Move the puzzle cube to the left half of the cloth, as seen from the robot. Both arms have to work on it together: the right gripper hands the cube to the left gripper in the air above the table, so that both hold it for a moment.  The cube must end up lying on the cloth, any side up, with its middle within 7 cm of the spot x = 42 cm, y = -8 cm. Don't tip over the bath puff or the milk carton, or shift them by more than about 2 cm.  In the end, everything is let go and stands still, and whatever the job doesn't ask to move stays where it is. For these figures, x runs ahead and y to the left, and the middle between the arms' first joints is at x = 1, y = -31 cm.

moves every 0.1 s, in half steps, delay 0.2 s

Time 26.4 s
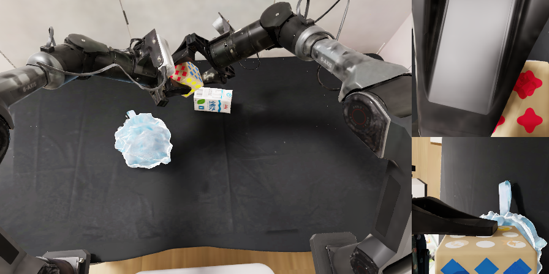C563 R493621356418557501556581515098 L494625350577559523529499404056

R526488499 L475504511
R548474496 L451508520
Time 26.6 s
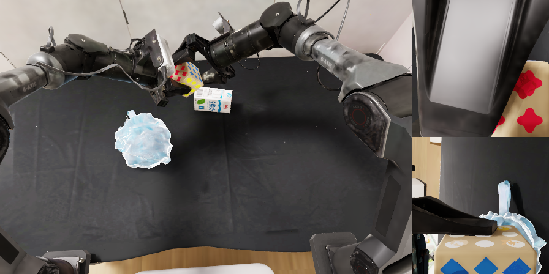C563 R494621356418557501556581516098 L494625350577559523529499404056

R567468491500500496500 L429514523498500506490
R575470488502500494500 L419520522495502514490
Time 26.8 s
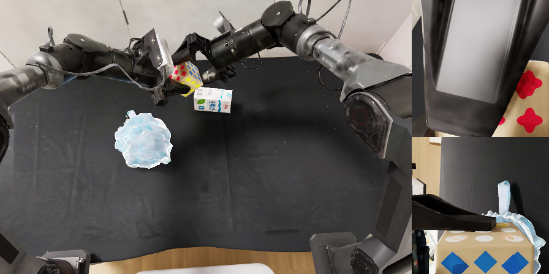C563 R495620356418557502557581516098 L492625351577559523529499404056

R575476484502500490500 L417522516495504520490
R551488484502500492500 L444518507493504514490
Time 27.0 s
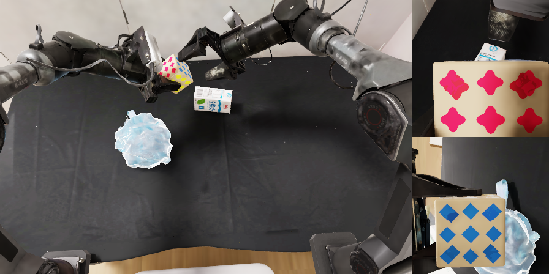C563 R501616356418558503557580516098 L486626354576560524530501405056

R551492480505500488500 L442518505493504516490
R559496477505502482500 L434522505491504520490
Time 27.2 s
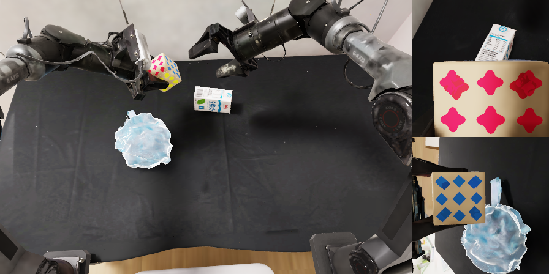C563 R507613355420559504559579517098 L479627356573564523529502404056

R569494473507502478500 L422526506491504524490
R553498483505502482500 L438522503491502518490
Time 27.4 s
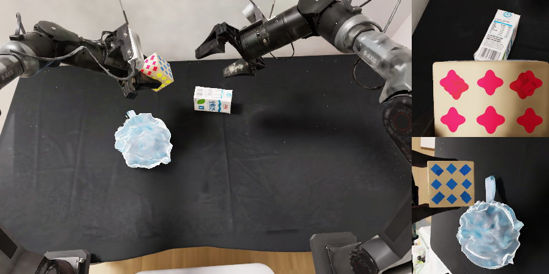C563 R510612354422562506562577518098 L474628357570568522527503404056

R543502482503502486500 L438526501491502518490
R537506482501500488500 L432530499491504522490
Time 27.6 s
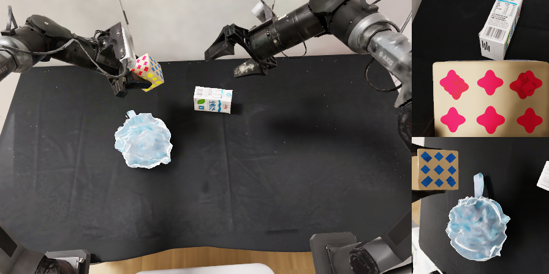C563 R517610352426567509567571520098 L466630358565573520526503404056

R541508480500502490500 L422534498491504526490
R531506485500500492500 L440528497491502520490
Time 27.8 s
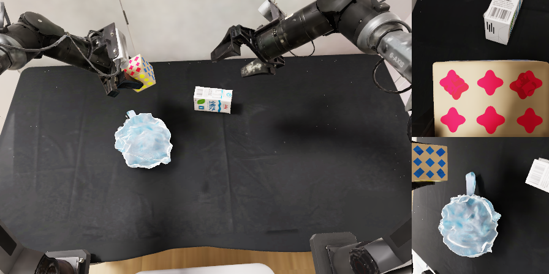C563 R520610351428569510569569521098 L462632358562577518525503403056

R518508491 L440534495491502520490
R506508494 L436540493491502522490
